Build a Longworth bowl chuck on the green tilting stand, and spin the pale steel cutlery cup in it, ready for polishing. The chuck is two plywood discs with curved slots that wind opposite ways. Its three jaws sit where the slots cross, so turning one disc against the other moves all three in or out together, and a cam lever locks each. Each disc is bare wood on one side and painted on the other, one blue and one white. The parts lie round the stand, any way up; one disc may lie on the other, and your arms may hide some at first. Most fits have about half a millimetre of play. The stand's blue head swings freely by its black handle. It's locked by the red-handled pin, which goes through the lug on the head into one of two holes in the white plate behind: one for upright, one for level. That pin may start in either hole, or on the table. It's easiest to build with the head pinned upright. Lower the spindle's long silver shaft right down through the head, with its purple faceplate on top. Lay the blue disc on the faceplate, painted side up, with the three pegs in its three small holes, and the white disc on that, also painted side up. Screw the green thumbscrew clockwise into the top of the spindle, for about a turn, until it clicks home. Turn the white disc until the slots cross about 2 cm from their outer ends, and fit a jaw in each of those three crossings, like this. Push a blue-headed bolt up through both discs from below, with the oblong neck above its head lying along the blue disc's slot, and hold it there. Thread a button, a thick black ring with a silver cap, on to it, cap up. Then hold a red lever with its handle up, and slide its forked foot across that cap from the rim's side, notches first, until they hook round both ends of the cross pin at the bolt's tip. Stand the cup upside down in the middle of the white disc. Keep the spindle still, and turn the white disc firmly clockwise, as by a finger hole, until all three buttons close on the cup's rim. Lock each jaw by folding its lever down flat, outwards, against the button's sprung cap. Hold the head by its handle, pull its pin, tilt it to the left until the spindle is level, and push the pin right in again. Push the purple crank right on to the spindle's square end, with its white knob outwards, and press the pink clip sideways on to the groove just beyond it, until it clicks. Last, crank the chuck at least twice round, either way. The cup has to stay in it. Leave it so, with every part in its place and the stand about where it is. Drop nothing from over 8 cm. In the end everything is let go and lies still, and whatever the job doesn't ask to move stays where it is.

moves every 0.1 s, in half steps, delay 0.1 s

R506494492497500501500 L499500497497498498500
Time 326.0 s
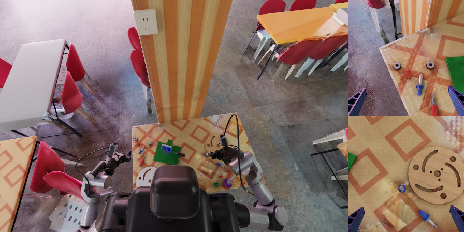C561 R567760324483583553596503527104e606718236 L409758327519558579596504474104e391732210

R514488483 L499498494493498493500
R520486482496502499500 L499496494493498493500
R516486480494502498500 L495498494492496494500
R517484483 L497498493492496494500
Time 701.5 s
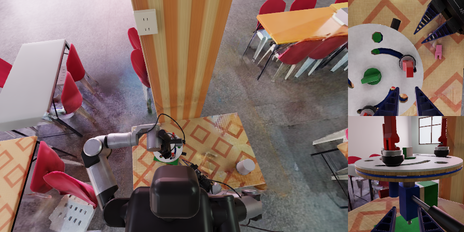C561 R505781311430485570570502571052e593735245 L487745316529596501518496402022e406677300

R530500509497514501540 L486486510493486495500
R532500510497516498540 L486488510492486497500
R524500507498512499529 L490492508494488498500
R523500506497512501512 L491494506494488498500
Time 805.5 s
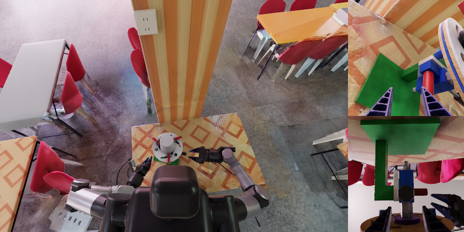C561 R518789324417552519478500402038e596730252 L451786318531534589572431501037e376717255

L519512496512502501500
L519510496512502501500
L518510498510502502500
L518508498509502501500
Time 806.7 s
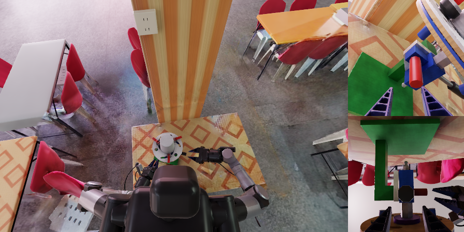C561 R518789324417552519478500402038e596730252 L461790316534521592573432489037e385731254

L506500502
L506502502
L506500502503500499500
L505500503
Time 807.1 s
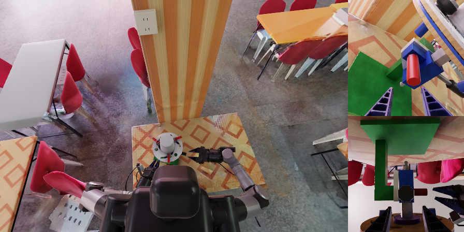C561 R518789324417552519478500402038e596730252 L463790316534519592573433487037e386732253

L506502502502502501500
L506500502504502501500
L508500503
L505500503
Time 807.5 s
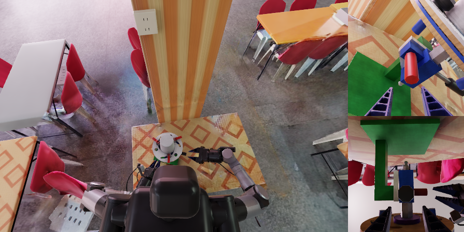C561 R518789324417552519478500402038e596730252 L464791316535518592573433485037e388734253

L505500503
L506500502504500501500
L506500502
hold
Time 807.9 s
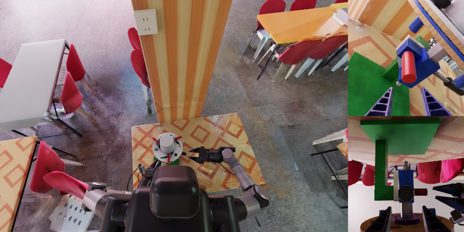C561 R518789324417552519478500402038e596730252 L466791316535517592573434484037e389735253

L499498504
L499498504
L499498504
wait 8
R493504503 L503500507
R487508505501502503500 L505502513
R485508507 L507500517
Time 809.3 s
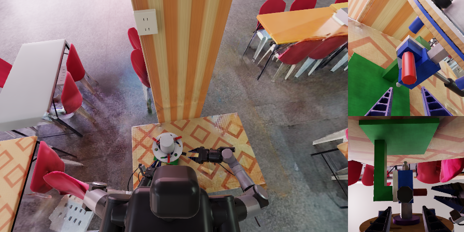C561 R517789324416551519478500402038e595731253 L466791318535516592573434484037e389735254

R488508506501500503500 L507500515
R488506506 L506500512502500501500
R488506506501500503500 L506500512
R494504505 L504500508
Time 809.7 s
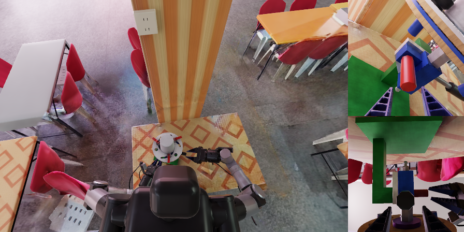C561 R514791325415549519478500402038e593733253 L467791320535516592573434484037e390736256

R495504504 L504500505
R493502503 L505502506
R492504504 L504500508
R494504505 L504500508
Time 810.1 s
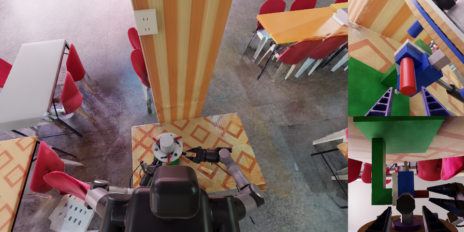C561 R513792325415549519478500402038e592734254 L468791322535516592573434484037e391736256

R494504505 L503502507
R495504504 L503502507
R495504504 L504502505
R495504504 L505500506
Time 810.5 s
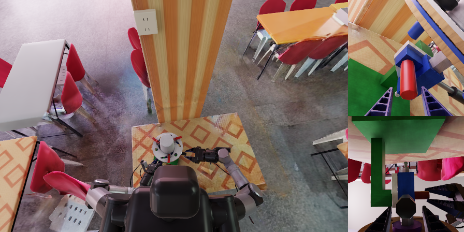C561 R511792325415549519478500402038e591735255 L468792323535516592574434484037e391736257

R495504504 L505500506
R495504504 L503500507
R495504504 L503502507
R495504504 L503502507
